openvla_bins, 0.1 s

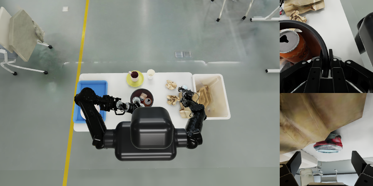R 456 -42 1404, 24 -39 89, -93 -35 10, 84. L 17 146 1150, 73 25 63, -16 97 -19, 13. Camera 1375, 0 -29 -96

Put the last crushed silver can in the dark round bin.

128 126 132 128 128 128 242 128 128 128 128 128 128 0
